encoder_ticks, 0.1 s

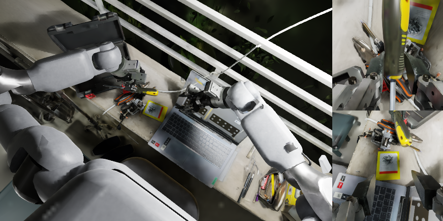R joints 6 66 -59 81 33 -19 -52, 403 143 209, -23 63 -75, 94 34 0, 52. L joints 47 -20 7 -103 -15 37 49, 368 334 129, 14 -25 -96, -88 -48 0, 26. Camera 130 11 1122, 22 16 -96, 59 -81 0
2122,2795,1373,2971,2424,1836,1458,52,2586,1825,2125,880,1873,2474,2605,26

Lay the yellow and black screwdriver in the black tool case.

2139,2750,1408,3001,2418,1823,1411,53,2619,1866,2089,945,1815,2438,2588,8
